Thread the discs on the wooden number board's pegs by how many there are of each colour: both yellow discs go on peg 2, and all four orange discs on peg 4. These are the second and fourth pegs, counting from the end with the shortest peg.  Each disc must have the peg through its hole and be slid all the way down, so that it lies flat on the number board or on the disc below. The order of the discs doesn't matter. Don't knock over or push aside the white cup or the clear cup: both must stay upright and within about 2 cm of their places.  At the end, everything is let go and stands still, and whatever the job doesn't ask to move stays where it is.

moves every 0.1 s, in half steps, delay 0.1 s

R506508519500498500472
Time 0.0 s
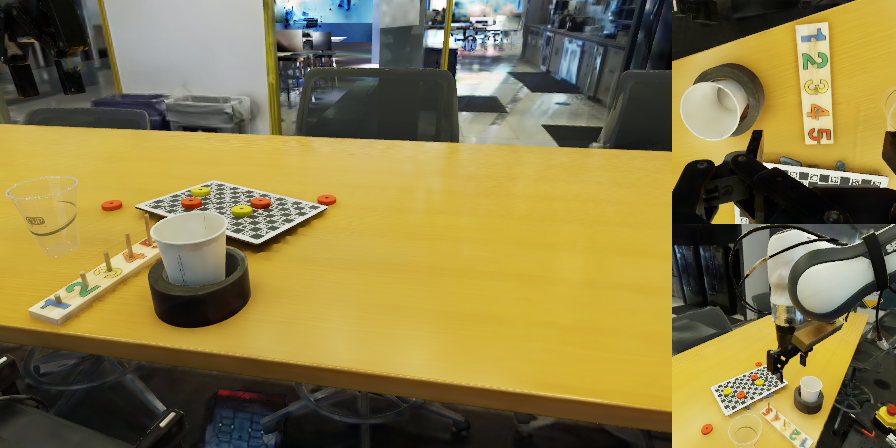C526 R416521384509599494412511546084e403421273

R510514536502498501472
R518526562501496503475
R525536582501494503484
R529536585501494503493
R531542590499494504500
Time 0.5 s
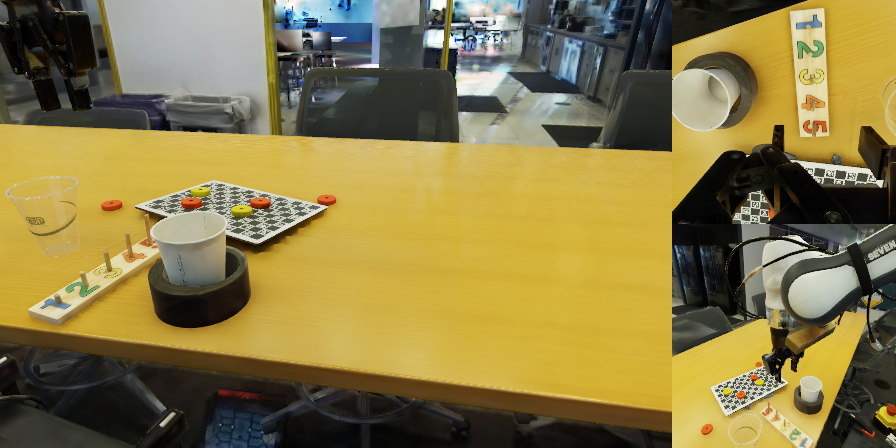C526 R417524390509600495412510545055e405420279

R531546595499494504500
R532548599501492504500
R528538581501494503500
R528540581501494503500
R527542582501494503500
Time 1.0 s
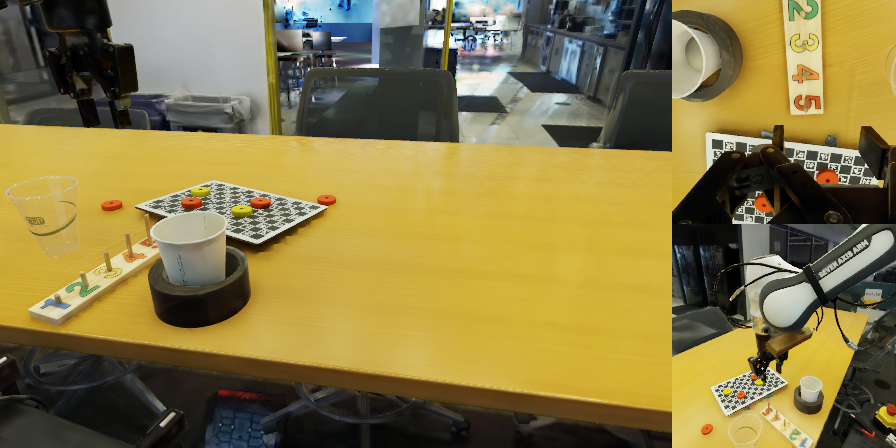C526 R421533403507600496410508544056e411419296

R529546589501492503500
R526538575501494503500
R527542578501494503500
R530546581501494503500
R532552588502492501500
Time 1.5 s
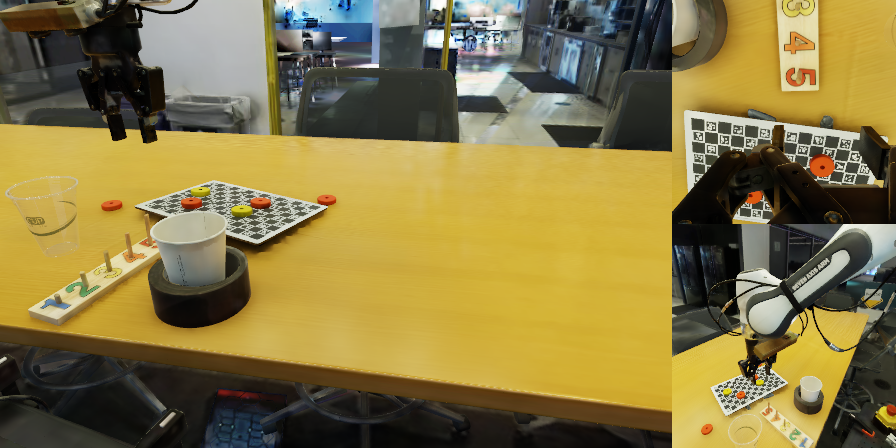C526 R425542416505600497409506541056e418422311

R528544574502494501500
R527548576501494503500
R529552579501494503500
R530556586503494503500
R527546572504494501500
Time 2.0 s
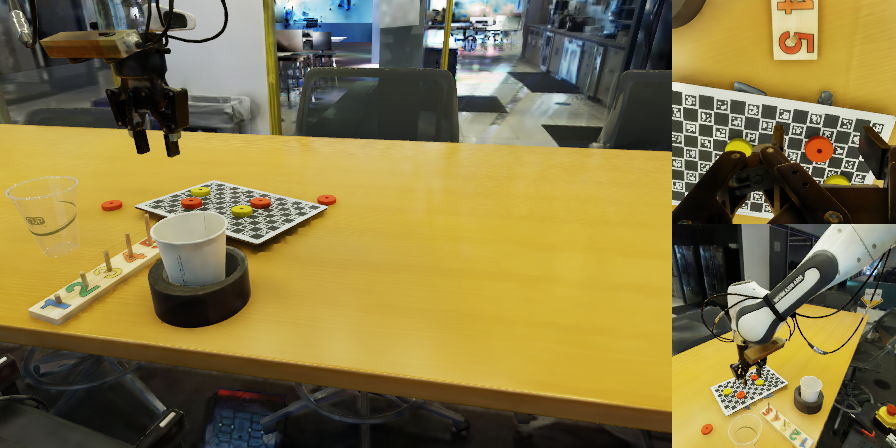C526 R428550426504600497408505539056e423427323

R526548569501494503500
R524544562502492501500
R523540560504492501500
R521536554504494501500
R518532545504494501500
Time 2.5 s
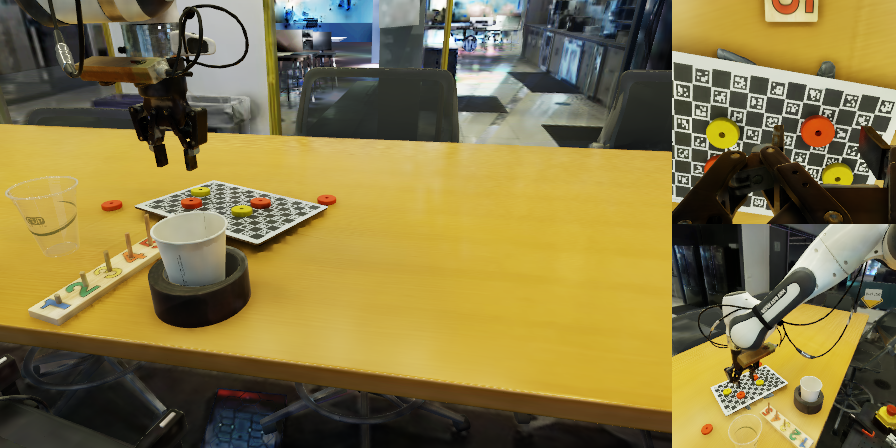C526 R431558436502600498407503538056e427434333

R518526538502494501500
R515522533502492501500
R514518531503492499500
R515516529503494499500
R515512523503494499500
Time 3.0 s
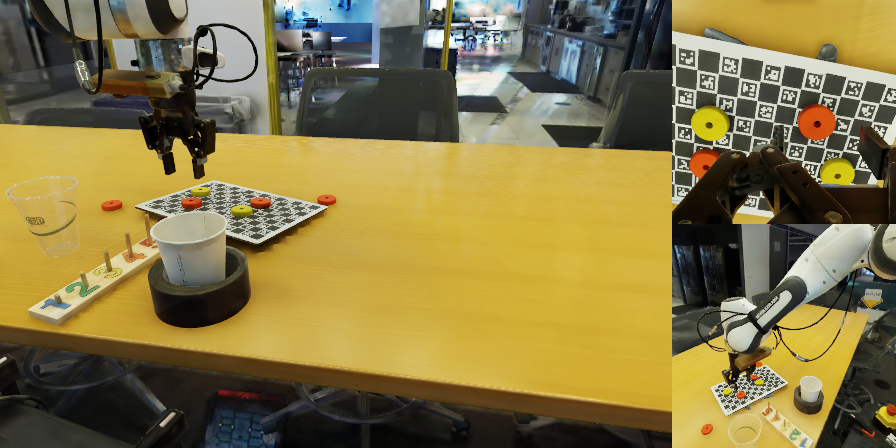C526 R432563440501600498407501536056e429438337

R514512520503494499500
R514514520504494499500
R513510517504494499500
R512506515
R513502511
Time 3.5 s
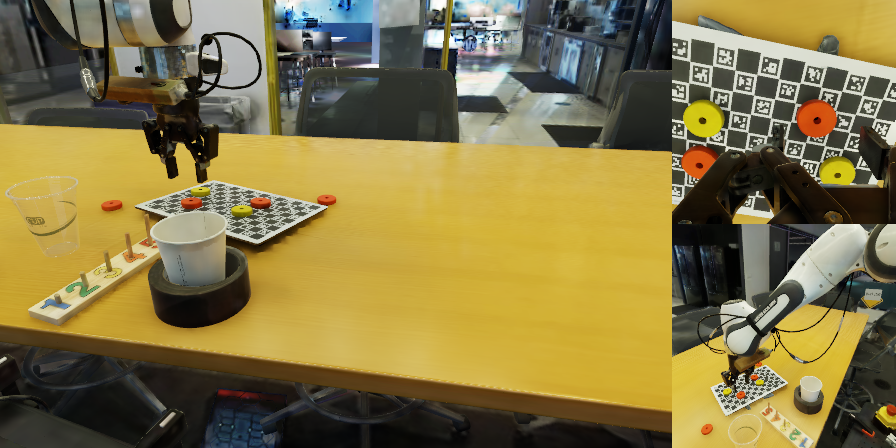C526 R432566441500600499406500535056e430439339

R513500511
R513498511
R512500509
R508500507
R503502503
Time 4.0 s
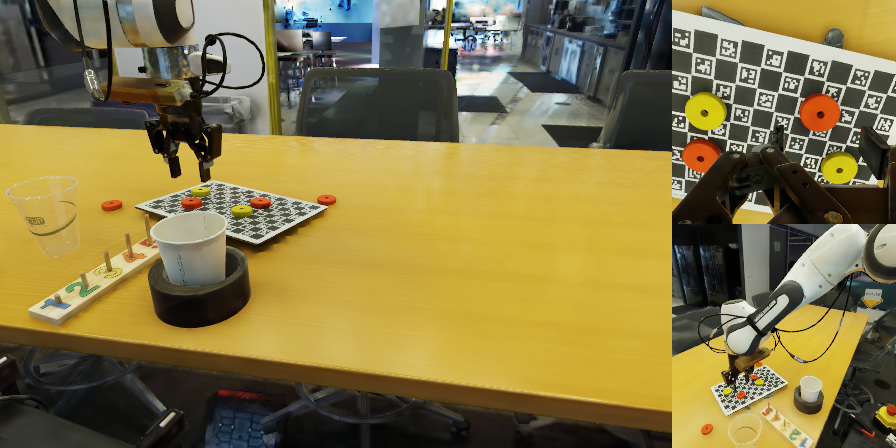C526 R433565443500600500406500533056e430440340

hold
hold
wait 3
R492514499492500504500
R485528499485500505500
R484528498485500505500
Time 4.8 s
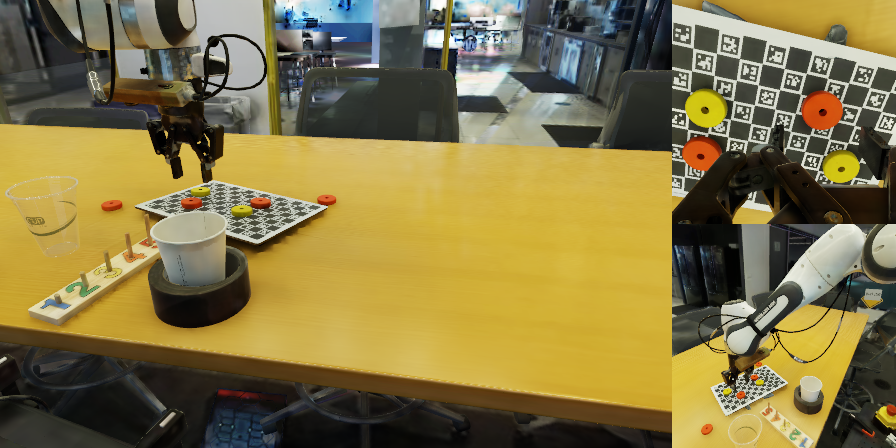C526 R434566443500600500406500533056e431440340

R484534498488500504500
R485532499490500503500
R489526496493500502500
R493522495493500502500
R496518494
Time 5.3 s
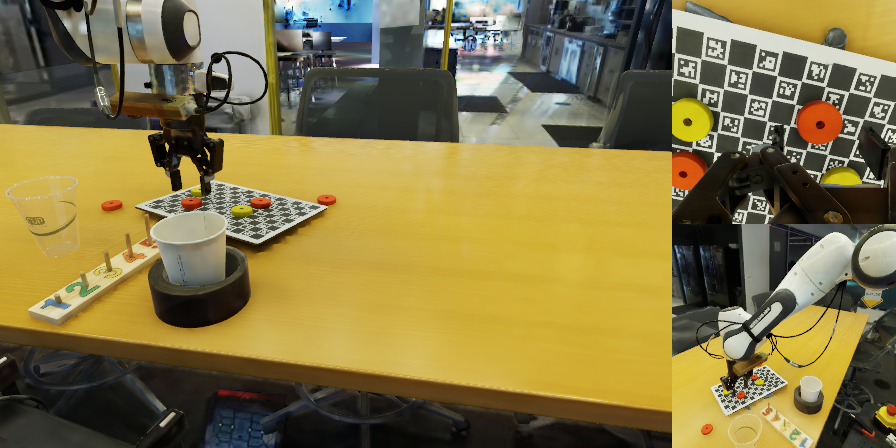C526 R432573443498600496405500533056e432445344

R498518495
R498516495
R497516497
R499512497
R498510499
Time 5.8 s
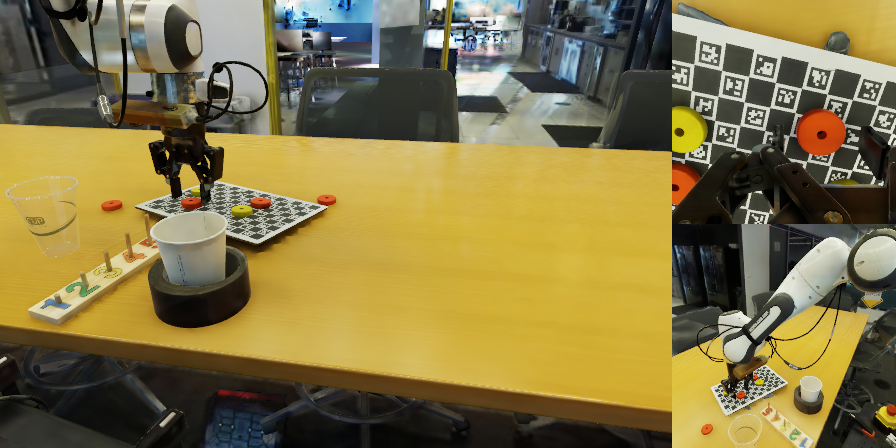C526 R432576443498600494405500533056e432446346

R498506499
hold
hold
hold
hold
R500500500501502498460
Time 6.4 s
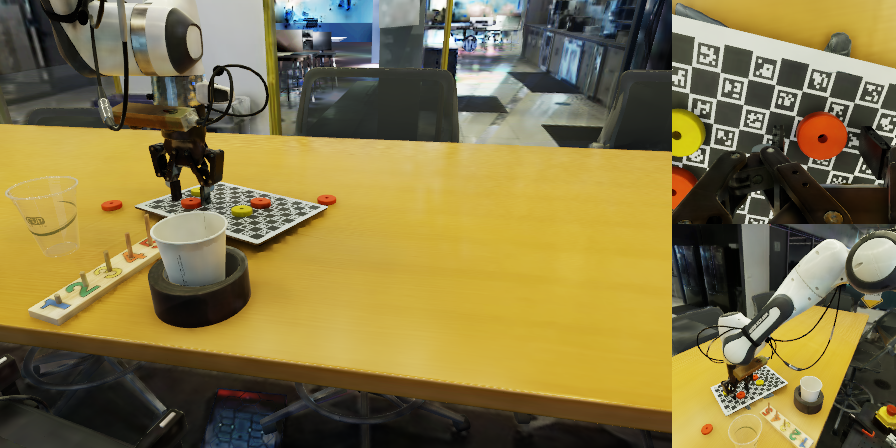C526 R431577442498600494405500532056e432447346

R500500500501502498460
R500500500500502500460
R500500500500502500460
R500500500500502500463
R500500500500502500463
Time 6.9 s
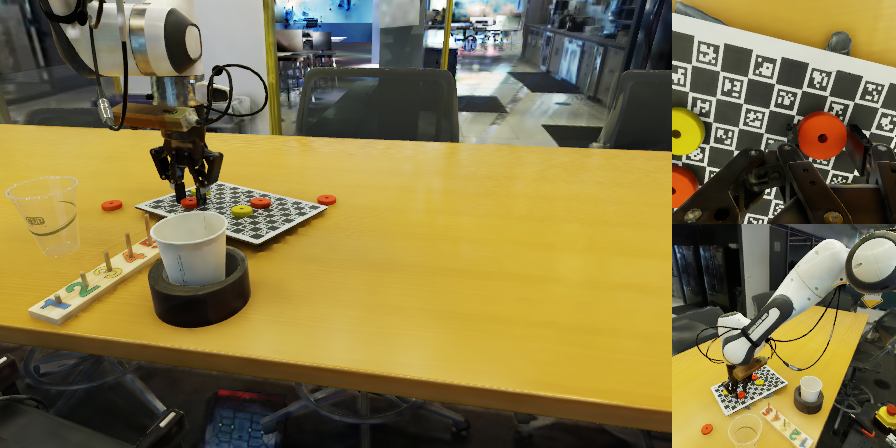C526 R432577443498600494405500532037e432447346

R498500499500502500463
hold
hold
hold
hold
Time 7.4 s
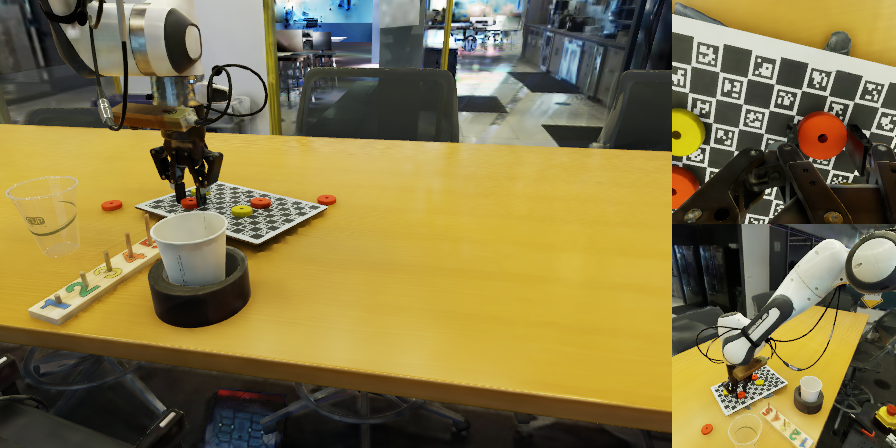C526 R431577443498600494406500533037e432446346

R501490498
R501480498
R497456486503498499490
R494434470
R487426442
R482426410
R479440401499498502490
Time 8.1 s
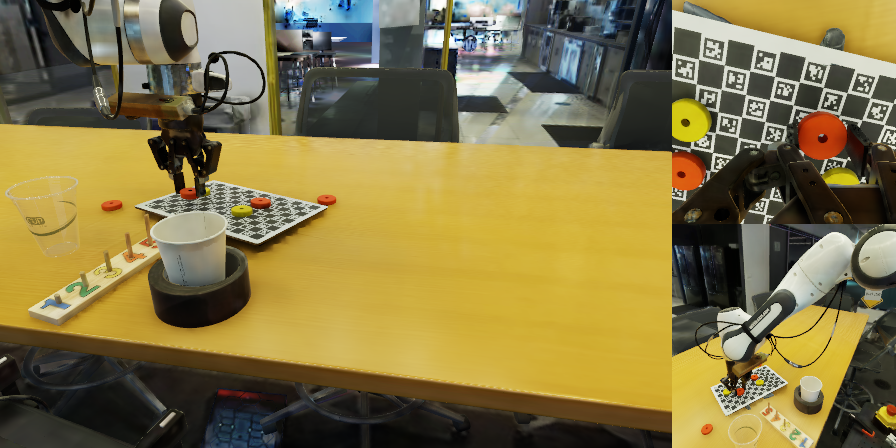C526 R431571442500600496405501533037e431443343

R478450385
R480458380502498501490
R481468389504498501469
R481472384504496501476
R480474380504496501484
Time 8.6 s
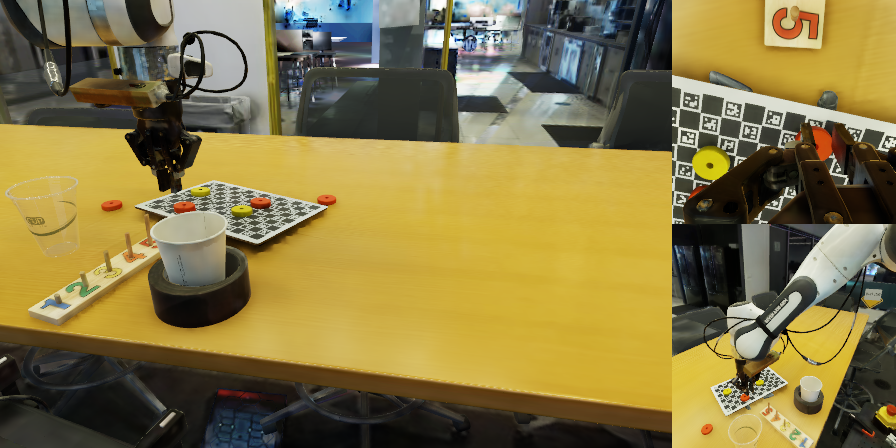C526 R428565428500600496406501533014e427433332

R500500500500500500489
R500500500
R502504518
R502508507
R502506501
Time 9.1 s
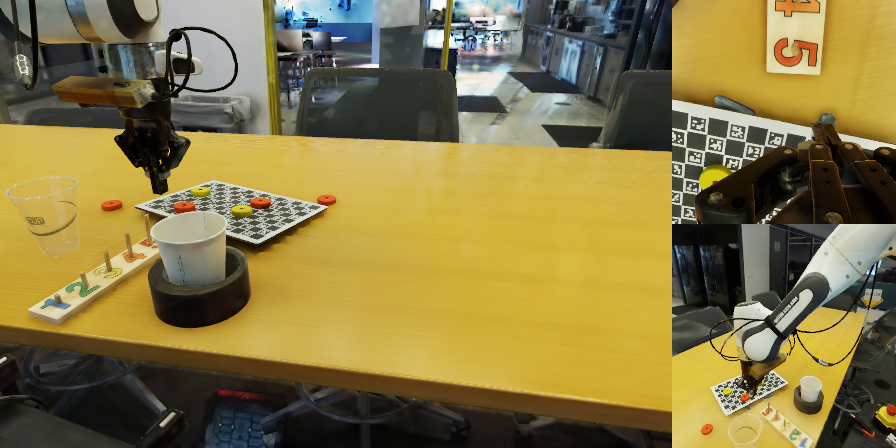C526 R426563423500600497406501533000e425430327

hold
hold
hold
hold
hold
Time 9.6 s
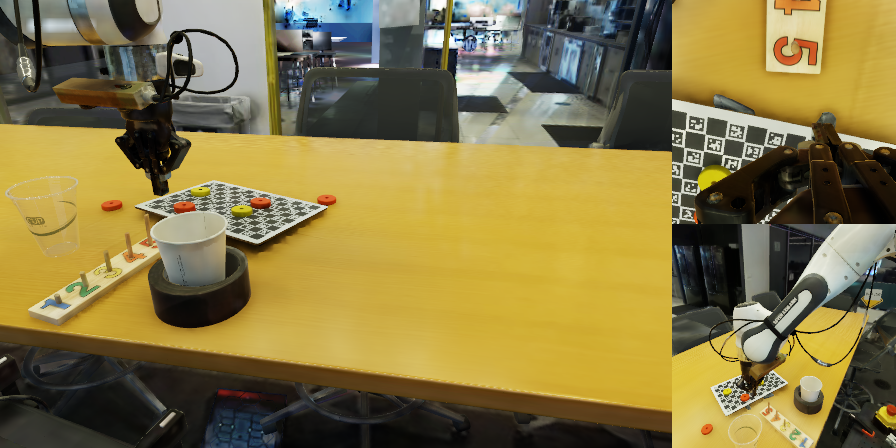C526 R426564424500600497406501533000e426430328

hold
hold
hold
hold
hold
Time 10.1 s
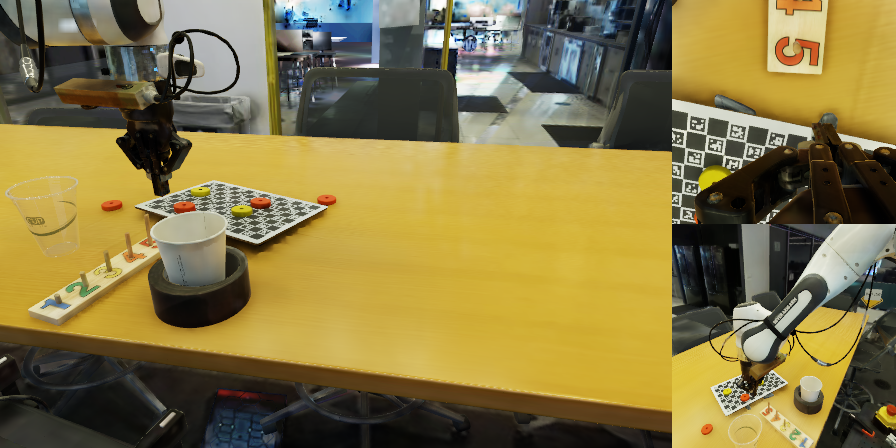C526 R427564424500600497406501533000e426431328

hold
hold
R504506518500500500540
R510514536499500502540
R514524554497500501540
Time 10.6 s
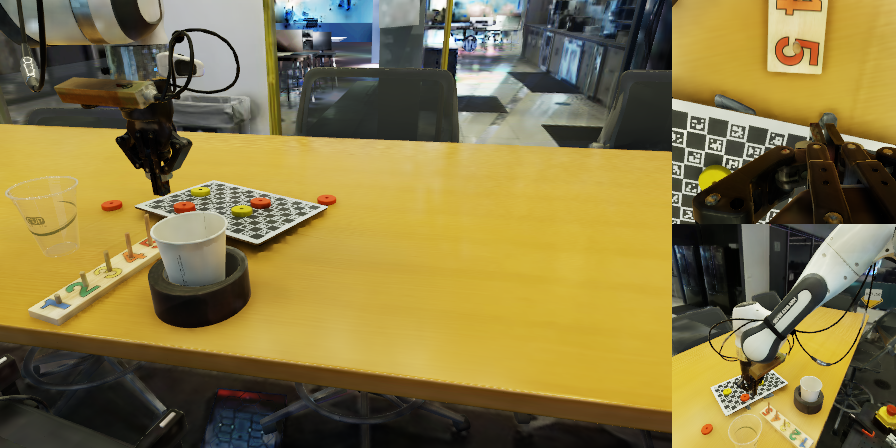C526 R427564424500600496406501533007e426431329

R518532566497500503540
R515530552497500501536
R514536548497500501528
R512538538497500501520
R508536535497500501511
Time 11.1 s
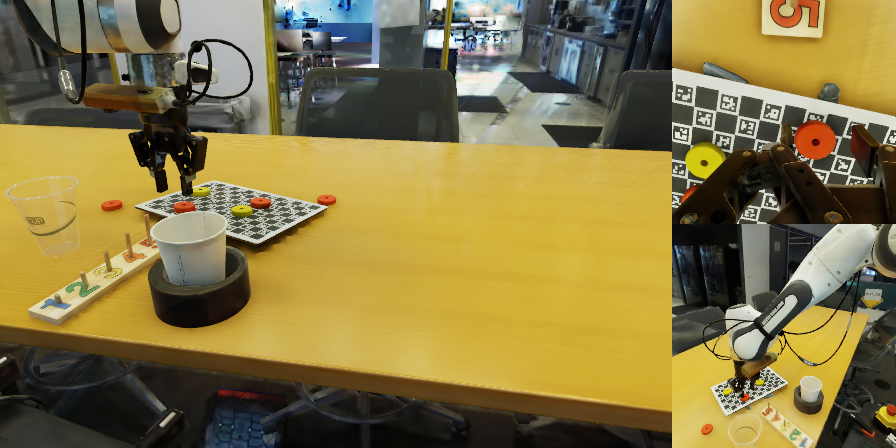C526 R429568433499600495406500533049e430437336

R507528526
R504526518
R503524510496498499500
R502524505
R501522504
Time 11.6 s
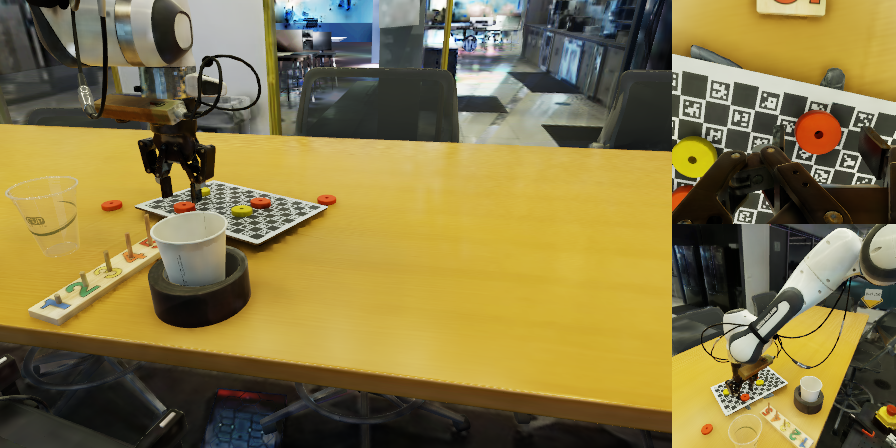C526 R430573436497600494406500533055e432441341

R501522504
R501522504
R501518504
R501514504
R501512504
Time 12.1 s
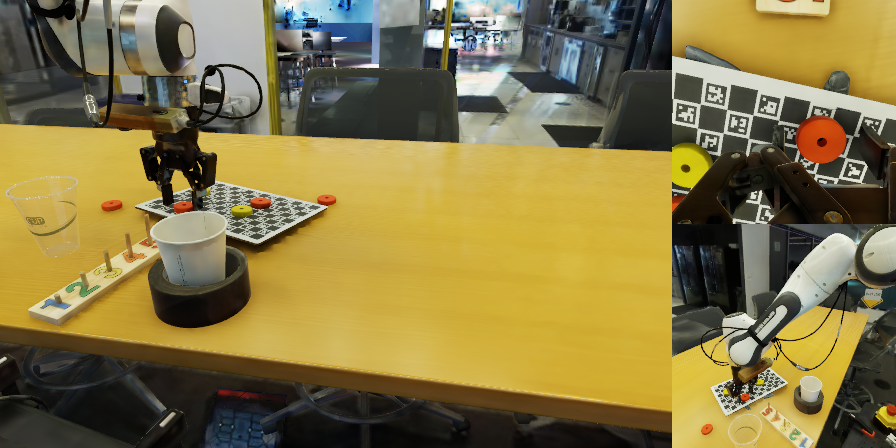C526 R430576436497600492406500533055e432443343

R500508506
R502506507
R502504507
R502504507
R501504504
R500504506
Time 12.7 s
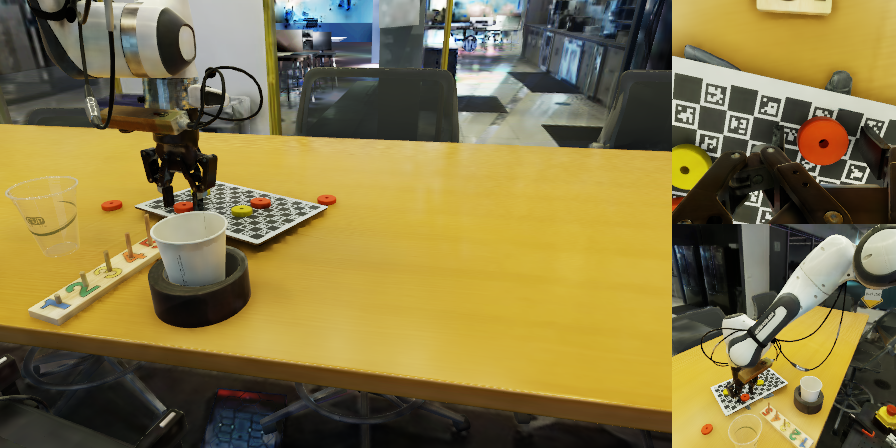C526 R430577436498600492406501533055e432444343

R498504506
R501502504
hold
hold
hold
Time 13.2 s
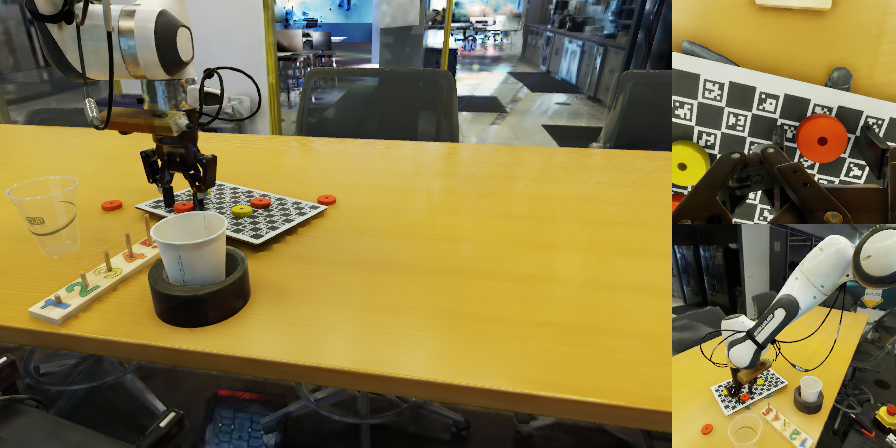C526 R430578437499600493405501533055e431444344

hold
hold
R499500497499500502460
R499500497499500502460
R496500499499500502460
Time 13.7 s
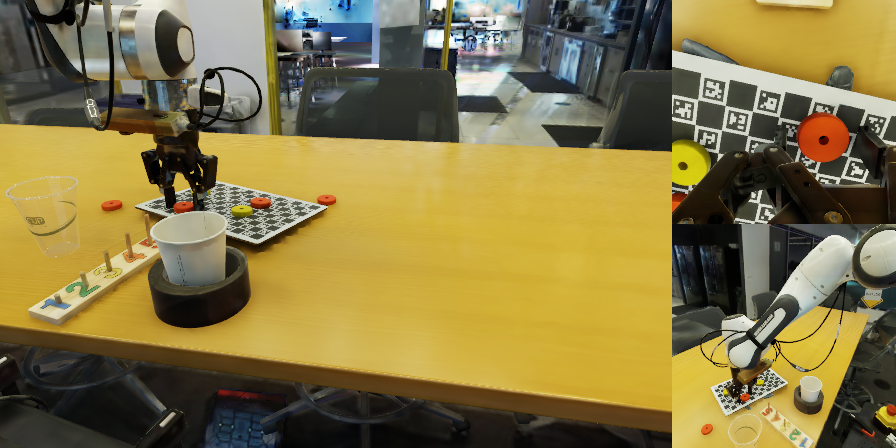C526 R430578437499600493406501533048e431444344

R497500497499500502460
R498502495499500502463
R498502495499500502463
R498502495499500502463
R498502495
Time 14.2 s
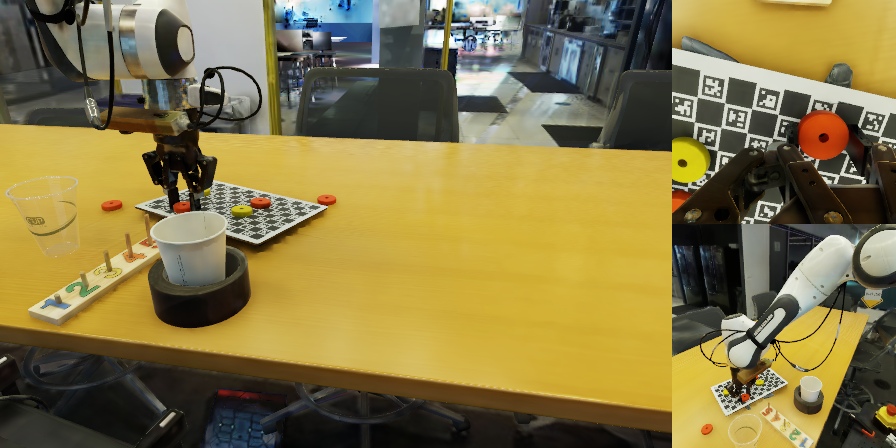C526 R430577437499600493406501533037e431444344

R498502495
R498502495
R498502495
R498492495
R498482495
R495456483500498500490
R493432472503496499490
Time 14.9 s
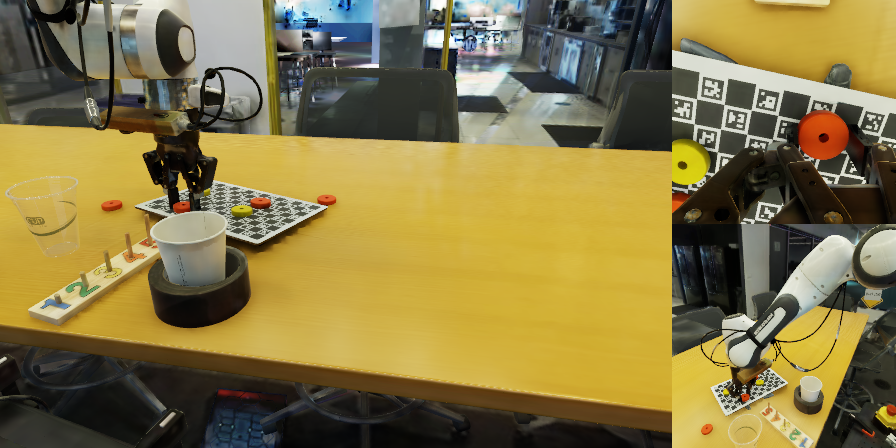C526 R430577437498600493406500534037e431443343

R491418448
R490412424503496497490
R489414407504496495490
R487426395504496495490
R487436391504496495490
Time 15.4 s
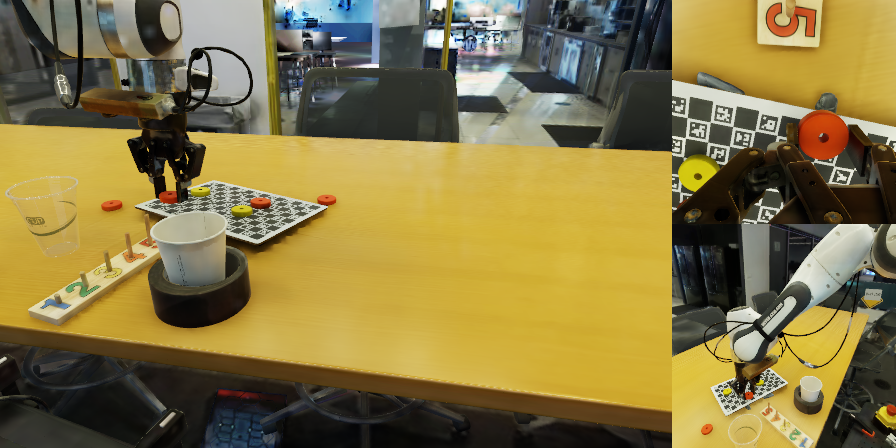C526 R427569429497600494406499533037e429436335

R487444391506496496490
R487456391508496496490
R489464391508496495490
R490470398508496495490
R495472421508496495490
